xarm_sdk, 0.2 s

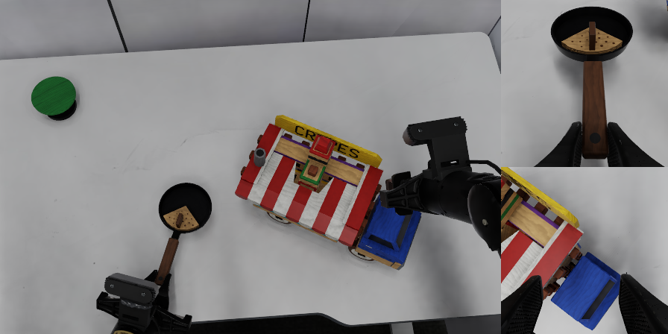R 285 -255 259, 47 11 -87, 13 -99 -6, 53. L 208 122 81, 78 -25 -58, -31 -95 0, 17. Camera 24 -13 940, 40 -2 -92, -6 -100 0
right.set_servo_cartesian([285.0, -254.6, 259.2, -176.3, -28.9, 5.9])
right.set_gripper_position(453)
left.set_servo_cartesian([208.1, 122.4, 81.3, -179.8, -54.6, -18.1])
left.set_gripper_position(144)

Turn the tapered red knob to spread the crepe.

right.set_servo_cartesian([294.0, -246.4, 260.4, -178.9, -28.2, 2.1])
right.set_gripper_position(452)
left.set_servo_cartesian([186.3, 90.5, 90.3, -180.2, -55.3, -19.2])
left.set_gripper_position(0)
